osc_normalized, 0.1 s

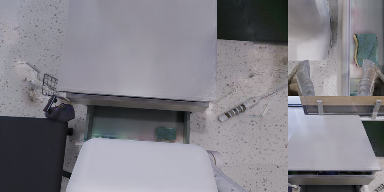R 136 -155 -340, 5 40 -92, 100 0 6, 86. Camera 154 -5 917, 21 1 -98, 5 -100 0

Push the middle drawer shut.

[-0.129, -0.036, -0.040, 0.022, -0.014, 0.018, 0.04]
